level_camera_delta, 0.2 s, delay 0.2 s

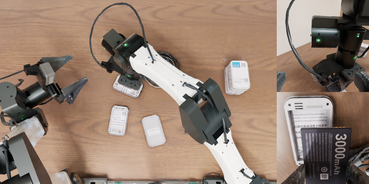R -26 830 331, 3 100 7, 41 -8 91, 47. L -189 666 297, 82 0 57, 57 -2 -82, 75. Camera 890, -2 95 33, 100 2 0

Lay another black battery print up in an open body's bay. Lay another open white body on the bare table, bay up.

R497509500500499499493 L500498501501500500501
